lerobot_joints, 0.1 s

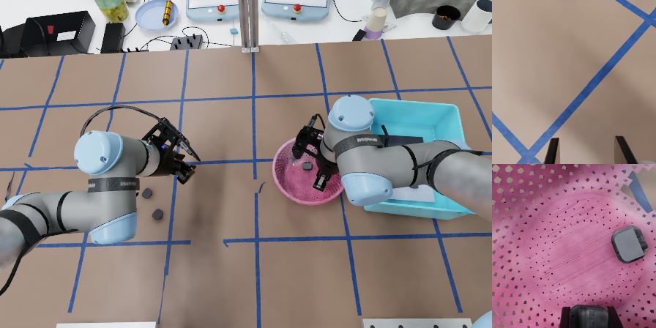R joints 96 -74 120 -137 -91 -55, 467 -189 44, 0 0 -100, 87 -49 0, 29. L joints -88 -99 -132 -19 75 46, 503 179 102, 35 -28 -89, -73 -68 -7, 42. Camera 167 -10 806, 42 4 -91, -2 -100 -5
{"right_j1.pos": 96.2, "right_j2.pos": -74.1, "right_j3.pos": 120.5, "right_j4.pos": -136.5, "right_j5.pos": -91.0, "right_j6.pos": -54.5, "right_grip.pos": 34, "left_j1.pos": -88.5, "left_j2.pos": -98.8, "left_j3.pos": -132.2, "left_j4.pos": -18.6, "left_j5.pos": 74.6, "left_j6.pos": 46.2, "left_grip.pos": 48}

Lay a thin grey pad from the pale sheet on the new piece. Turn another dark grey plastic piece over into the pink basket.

{"right_j1.pos": 96.3, "right_j2.pos": -73.5, "right_j3.pos": 120.8, "right_j4.pos": -137.3, "right_j5.pos": -91.1, "right_j6.pos": -54.5, "right_grip.pos": 0, "left_j1.pos": -88.4, "left_j2.pos": -99.0, "left_j3.pos": -131.5, "left_j4.pos": -20.1, "left_j5.pos": 75.3, "left_j6.pos": 46.9, "left_grip.pos": 48}
